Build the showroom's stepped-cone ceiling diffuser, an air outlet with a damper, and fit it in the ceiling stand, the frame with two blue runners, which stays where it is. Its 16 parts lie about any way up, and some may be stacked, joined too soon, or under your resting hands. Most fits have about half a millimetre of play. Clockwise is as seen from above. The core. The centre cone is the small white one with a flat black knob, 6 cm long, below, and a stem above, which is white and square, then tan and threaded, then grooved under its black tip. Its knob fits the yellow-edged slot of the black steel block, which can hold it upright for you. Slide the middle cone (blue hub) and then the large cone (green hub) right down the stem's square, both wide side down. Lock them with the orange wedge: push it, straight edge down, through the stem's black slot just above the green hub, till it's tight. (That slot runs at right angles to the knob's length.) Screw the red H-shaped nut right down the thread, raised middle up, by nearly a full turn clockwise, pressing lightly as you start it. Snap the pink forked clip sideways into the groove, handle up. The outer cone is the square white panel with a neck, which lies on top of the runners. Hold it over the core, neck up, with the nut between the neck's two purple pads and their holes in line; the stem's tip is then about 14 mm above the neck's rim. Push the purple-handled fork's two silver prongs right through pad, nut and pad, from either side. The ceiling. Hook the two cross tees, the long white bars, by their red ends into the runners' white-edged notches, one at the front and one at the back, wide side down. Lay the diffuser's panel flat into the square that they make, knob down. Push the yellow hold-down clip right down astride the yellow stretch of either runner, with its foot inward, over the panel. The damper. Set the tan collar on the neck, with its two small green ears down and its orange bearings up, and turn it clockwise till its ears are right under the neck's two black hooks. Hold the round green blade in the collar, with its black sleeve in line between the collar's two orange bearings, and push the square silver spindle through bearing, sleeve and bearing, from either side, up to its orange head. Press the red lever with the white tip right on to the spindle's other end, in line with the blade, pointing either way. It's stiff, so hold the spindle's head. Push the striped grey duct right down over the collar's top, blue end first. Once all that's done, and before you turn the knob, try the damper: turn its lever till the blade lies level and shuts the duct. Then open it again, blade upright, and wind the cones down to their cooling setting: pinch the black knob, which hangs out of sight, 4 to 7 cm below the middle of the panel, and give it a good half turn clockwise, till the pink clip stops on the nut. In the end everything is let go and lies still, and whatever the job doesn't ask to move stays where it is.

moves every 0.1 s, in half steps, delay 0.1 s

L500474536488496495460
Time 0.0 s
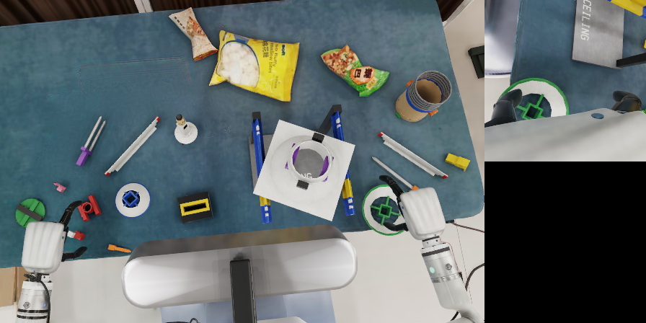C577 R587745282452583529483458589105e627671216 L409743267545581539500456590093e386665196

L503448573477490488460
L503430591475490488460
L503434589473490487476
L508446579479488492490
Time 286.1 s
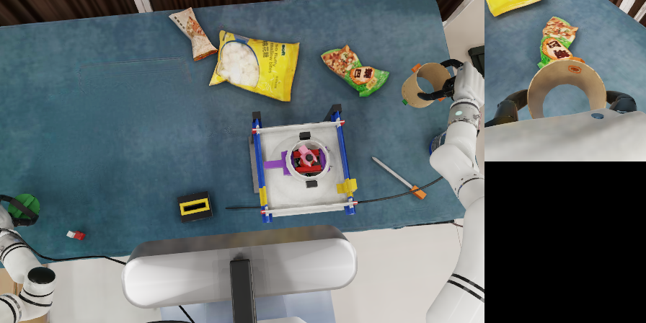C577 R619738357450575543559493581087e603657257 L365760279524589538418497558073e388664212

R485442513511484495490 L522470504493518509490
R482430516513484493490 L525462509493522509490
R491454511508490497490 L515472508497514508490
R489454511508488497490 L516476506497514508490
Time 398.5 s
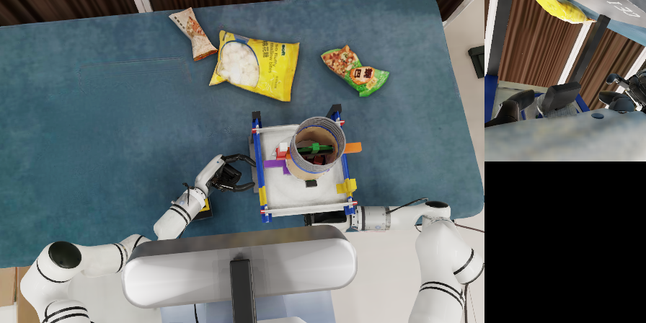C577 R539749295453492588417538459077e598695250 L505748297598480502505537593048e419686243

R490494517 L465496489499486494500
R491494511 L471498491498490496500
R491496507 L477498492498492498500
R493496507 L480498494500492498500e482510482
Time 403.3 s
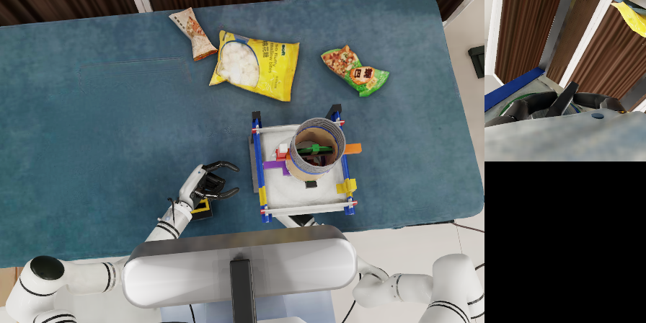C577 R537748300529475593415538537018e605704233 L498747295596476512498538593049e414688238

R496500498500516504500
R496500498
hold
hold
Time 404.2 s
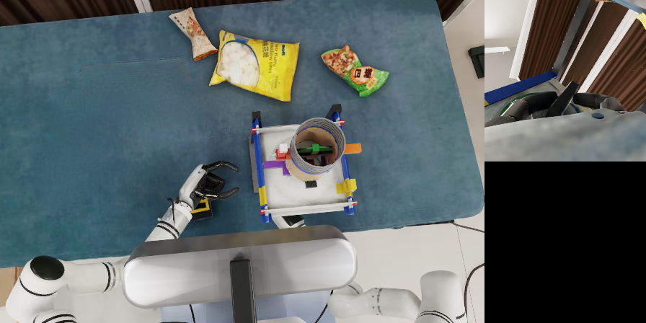C577 R537749300546476586423537552018e600712226 L498747295596476512498538593049e414688238

R500500500500500500500
hold
hold
hold
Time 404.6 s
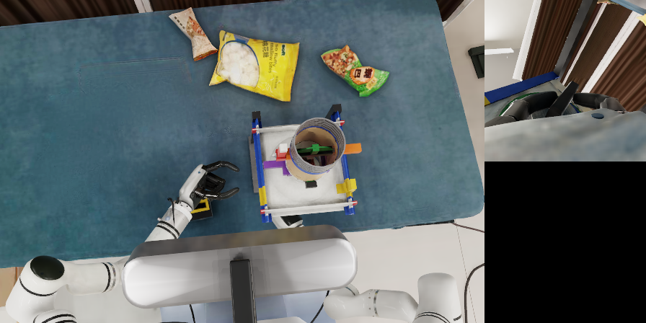C577 R537749300546476586423537552018e599713225 L498747295596476512498538593049e414688238

hold
R500500500500500500514
R500500500500500500506
hold
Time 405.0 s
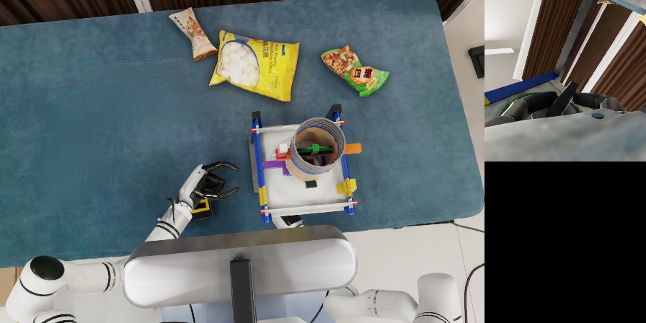C577 R537749300546476586423538552019e599713225 L498747295596476512498538593049e414688238

hold
hold
hold
R500500500500500500540
R500500500500500500540
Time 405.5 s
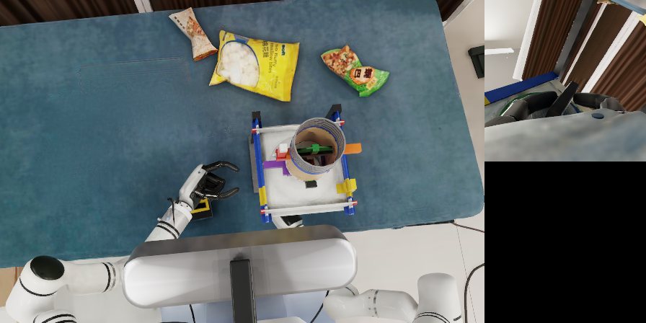C577 R537749300545476586423538552033e599713225 L498747295596476512498538593049e414688238

R502500500500500500523
R502500500500500500508
R502500500500500500505
hold
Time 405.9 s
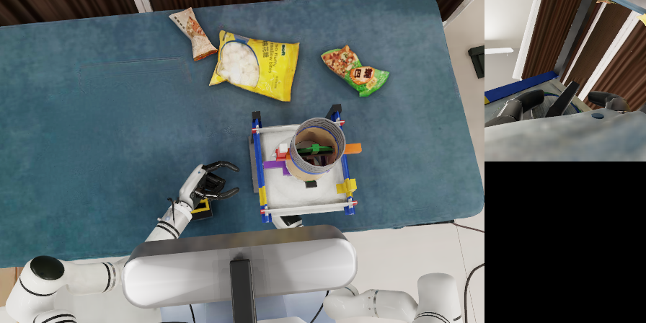C577 R537749300545475586423538552053e600712226 L498747295596476512498538593049e414688238

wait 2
R494506483500486500500
R489510467500470500500
R490512455502464498500
R495512451502464498500
R497512445502462498500
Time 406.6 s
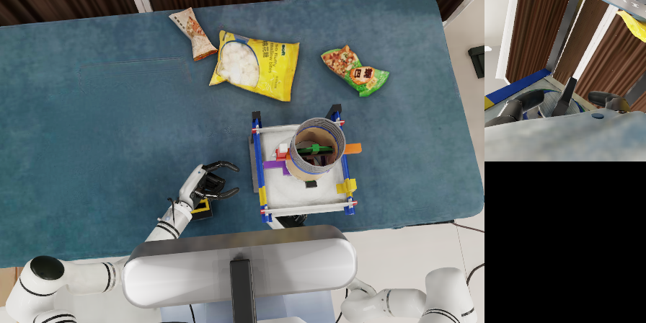C577 R535752292525477594413537532053e604707229 L498747295596476512498538593049e414688238

R504512442502462498500
R512508441496464498500
R520502442492464497500
R525496448490468499500
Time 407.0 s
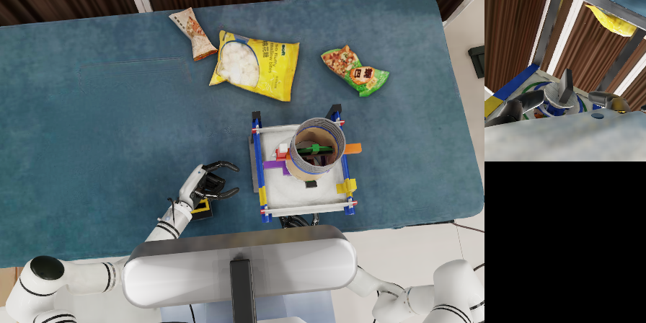C577 R538754280500481598408538508053e608701232 L498747295596476512498538593049e414688238

R522494456492474499500
R518494464494480499500
R510496479496488500500
R508496485496490500500
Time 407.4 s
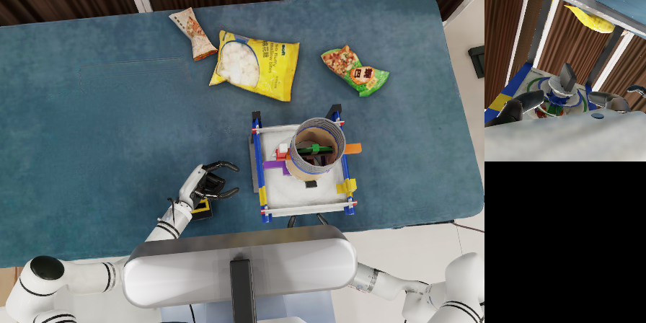C577 R542753272486487598408538492053e611695235 L498747295596476512498538593049e414688238

R510496483496488500500
R510498483498488498500
R507498487498492500500
R505498488496492500500
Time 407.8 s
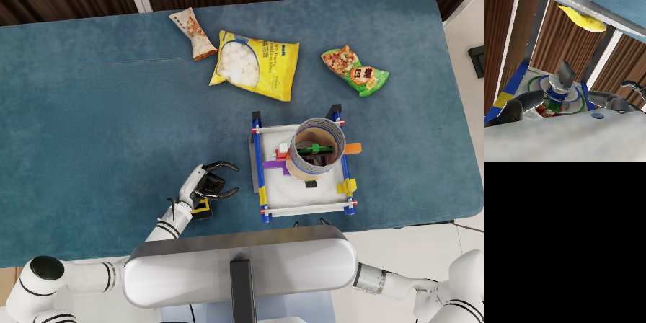C577 R544753269479490597409538484053e612693236 L498747295596476512498538593049e414688238

R507498489498492500500
R507498489498492500500
R505498486498494500500
R503498492
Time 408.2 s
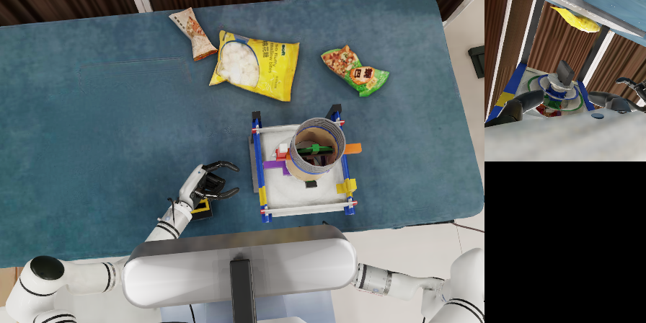C577 R545753267475492596409537480053e612692237 L498747295596476512498538593049e414688238

hold
hold
hold
hold
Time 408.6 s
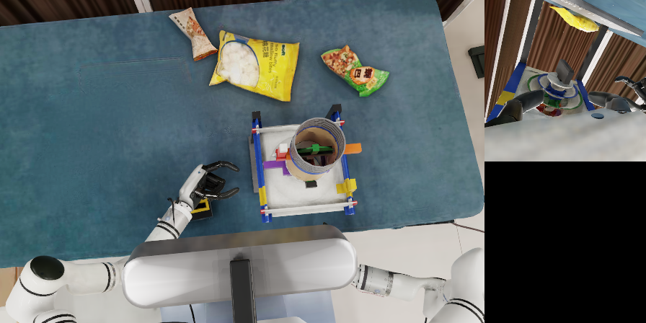C577 R545752266475492596410537479053e612692237 L498747295596476512498538593049e414688238

hold
hold
hold
hold
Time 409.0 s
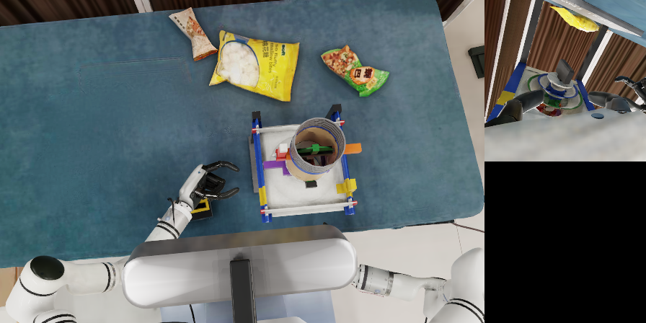C577 R545752266475492596410537479053e612692237 L498747295596476512498538593049e414688238

hold
hold
hold
hold
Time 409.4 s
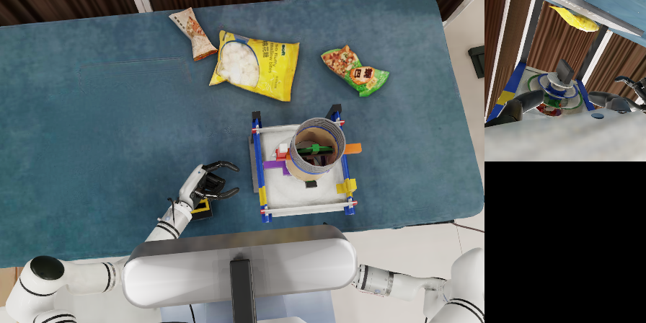C577 R545752266475492596410537479053e612692237 L498747295596476512498538593049e414688238

hold
hold
hold
hold
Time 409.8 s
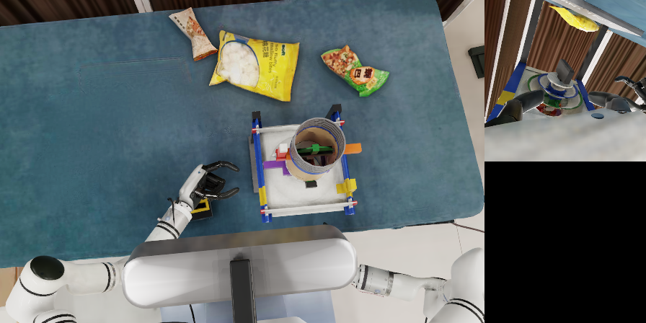C577 R545752266475492596410537479053e612692237 L498747295596476512498538593049e414688238

done
